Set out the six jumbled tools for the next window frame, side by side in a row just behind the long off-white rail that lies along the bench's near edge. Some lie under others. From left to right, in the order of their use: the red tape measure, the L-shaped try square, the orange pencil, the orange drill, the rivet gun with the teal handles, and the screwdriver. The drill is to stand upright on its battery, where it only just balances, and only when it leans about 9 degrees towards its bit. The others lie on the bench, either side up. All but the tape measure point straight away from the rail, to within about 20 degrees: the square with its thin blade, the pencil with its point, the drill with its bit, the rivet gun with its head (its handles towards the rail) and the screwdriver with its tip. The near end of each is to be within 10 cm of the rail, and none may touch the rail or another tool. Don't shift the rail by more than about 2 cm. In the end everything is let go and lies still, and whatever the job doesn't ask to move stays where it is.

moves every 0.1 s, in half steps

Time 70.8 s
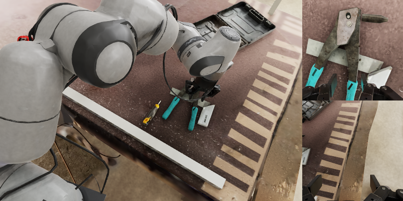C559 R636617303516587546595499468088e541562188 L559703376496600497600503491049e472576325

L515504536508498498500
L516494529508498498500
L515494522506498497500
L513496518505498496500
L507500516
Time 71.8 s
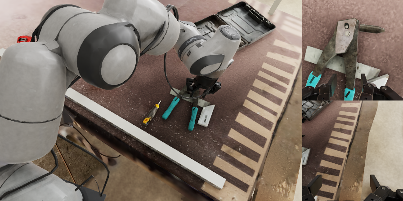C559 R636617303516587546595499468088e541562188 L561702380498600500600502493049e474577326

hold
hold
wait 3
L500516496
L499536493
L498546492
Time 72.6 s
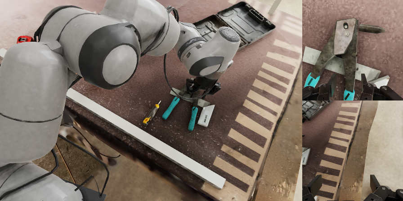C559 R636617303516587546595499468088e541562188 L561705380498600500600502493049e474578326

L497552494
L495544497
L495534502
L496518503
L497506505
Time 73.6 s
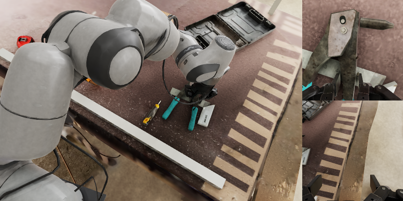C559 R636617303516587546595499468088e541562188 L561712379498600500600502493034e475582328

L496498503502500501464
L497498501500500500469
L497498501500500500469
L497498501500500500469
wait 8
L498490499
L498480499
L498462499
L497444496
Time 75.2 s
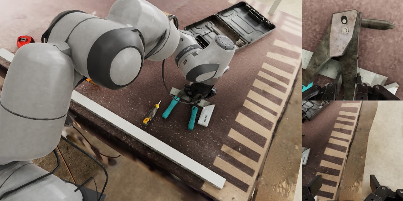C559 R636617303516587546595499468088e541562188 L560712380498600500600502493032e475581328

L476412502
L451384505500504500490
L398384514497508501490
L355394518497512501490
L324424521496514503490e407404446
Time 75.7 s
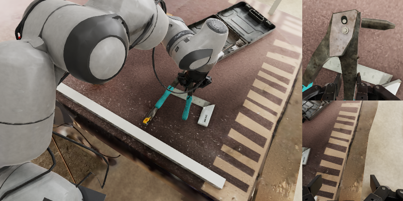C559 R636617303516587546595499468088e541562188 L549699387499600502600501492032e467572325

L310450520496514503490e411416446
L318476518496516500490
L328492516497516496490
L358516512499514497490
L385532509500512496490
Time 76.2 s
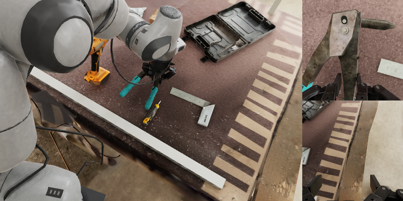C559 R636617303516587546595499468088e541562188 L514700394498600500599502487032e454564321

L436536501500510496490
L475534495500510496490
L505524496501510498490
L517520498501510498490
L520516502503508499490
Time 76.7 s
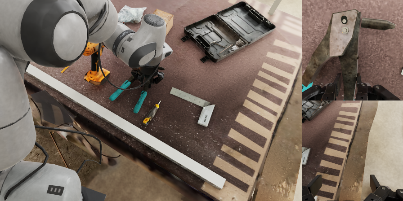C559 R636617303516587546595499468088e541562188 L506708393499600499599501486032e451565323

L518516505503508499490
L517508507503506499490
L517500507
L517492507
L516488509
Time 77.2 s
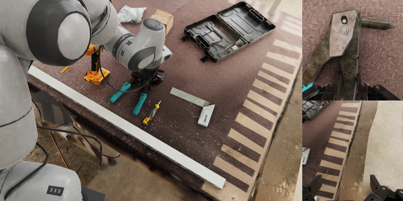C559 R636617303516587546595499468088e541562188 L506711393499600499599501484032e451567325

L516486509
L516488509
L513488505
L508492502
L501496498
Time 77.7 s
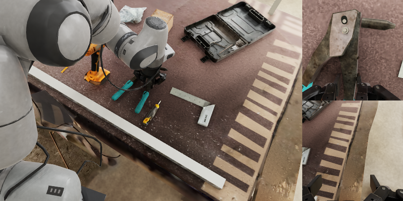C559 R636617303516587546595499468088e541562188 L509709394500600501598500482032e452567325

L497500498
L495500497
L495500497
L495500497
L495500497
L497500498
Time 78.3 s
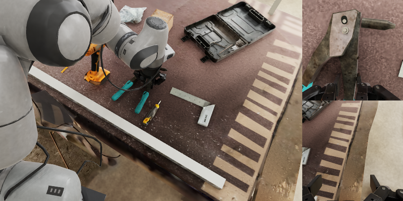C559 R636617303516587546595499468088e541562188 L508710394500600501598501483032e452567325

hold
hold
hold
hold
hold
L500502500500500500518
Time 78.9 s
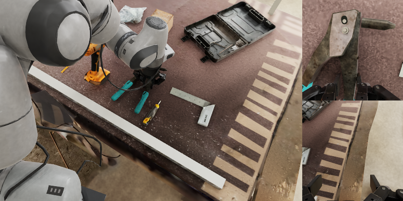C559 R636617303516587546595499468088e541562188 L508710394499600500599501483032e452567325

L500504500500500500518
L500508500500500500518
L497514496500500500512
L496512491
L496506486
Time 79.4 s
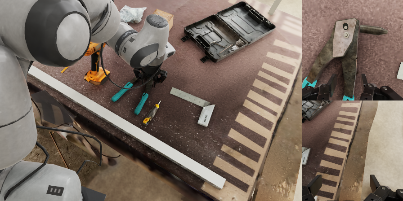C559 R636617303516587546595499468088e541562188 L509708395500600502599501483050e452566324

L496490486
L497474485
L523456471496502500500
L549442457494502499500
L594450434494506499500
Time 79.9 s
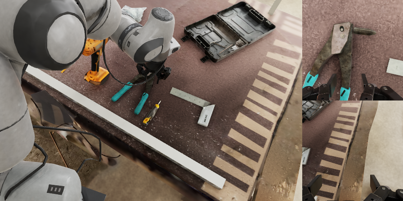C559 R636617303516587546595499468088e541562188 L513699394499600503598501481050e452563320

L625464419494510499500
L646488410494514499507
L657506407494514499507
L660520410494516499508
L659530417494516499500
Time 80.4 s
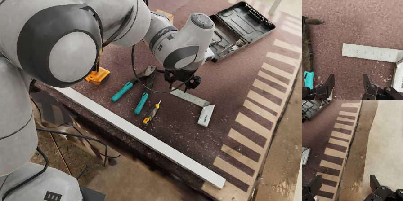C559 R636617303516587546595499468088e541562188 L541691378500600503596501472059e461562315

L659542424493516501506
L659552428493516501500e594566529
L645572437493514501506e597576531
L630590447495512502500
L585602467495508502500
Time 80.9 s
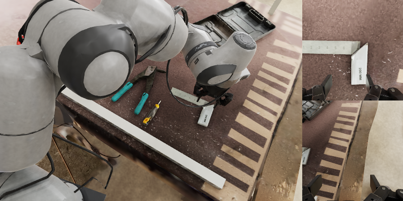C559 R636617303516587546595499468088e541562188 L568694365501600503593500462066e473569317

L546606487495506502500
L518588501495502502500
L505568507
L506548506
L507538499
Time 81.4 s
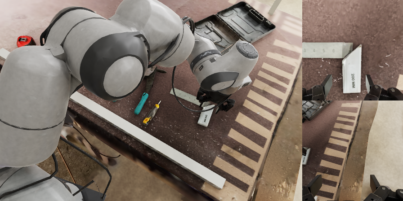C559 R636617303516587546595499468088e541562188 L571701365500600501592501462066e478575320

L507536495
L506538494
L506536494
L506528497
L507516499
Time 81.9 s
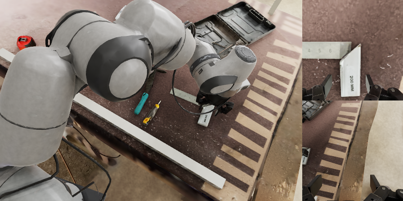C559 R636617303516587546595499468088e541562188 L572706363499600500592501461066e480577321

L503504502
L503496504
L499492502
L497494501
L497496498
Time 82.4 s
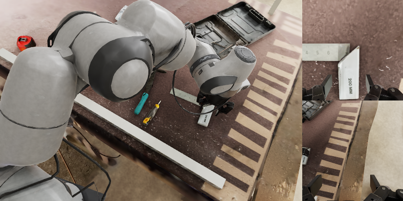C559 R636617303516587546595499468088e541562188 L573707364500600500592500461066e480578322

L495496497
L495496497
L495496497
L495496497
L495496497
L495516497
L492536498
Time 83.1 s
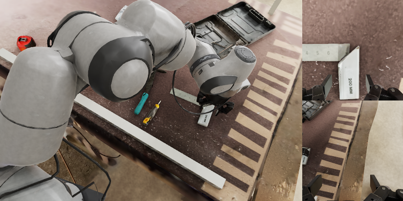C559 R636617303516587546595499468088e541562188 L572707364500600500592500461066e480578322

L493544496
L497546498
L503538499
L505526498
L507518499
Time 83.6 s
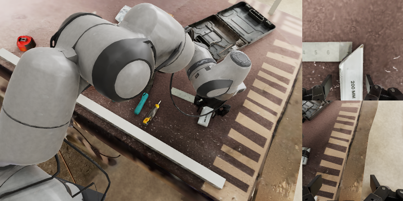C559 R636617303516587546595499468088e541562188 L571711364499600500592500461066e481580322

L508512502
L508512502
L506512501
L506512501
L506510501
L505506503
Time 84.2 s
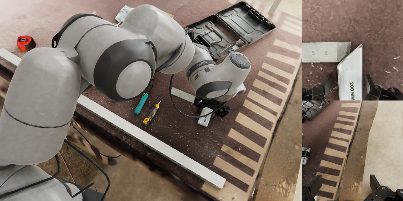C559 R636617303516587546595499468088e541562188 L571713363500600500592500460066e481580323

L505502503
L504498505
L503498502
hold
hold
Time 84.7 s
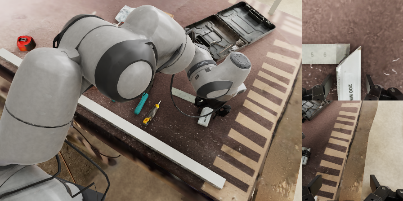C559 R636617303516587546595499468088e541562188 L572713364500600500592500461066e482581323

hold
hold
hold
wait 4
L497500501499502502460
L497500501499502502460
